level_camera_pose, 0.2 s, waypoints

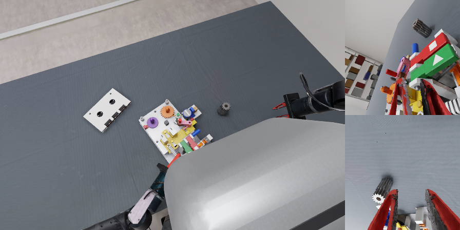R 402 597 252, -18 97 19, 18 22 -96, 26. L 24 638 90, 56 15 82, 37 84 -40, 14. Camera 773, 0 93 38, 100 0 0
R601649313482597519518522404026 L506660273556515582537584460014

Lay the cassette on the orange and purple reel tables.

R601649313482597519518522404027 L495657279538520590555573461056
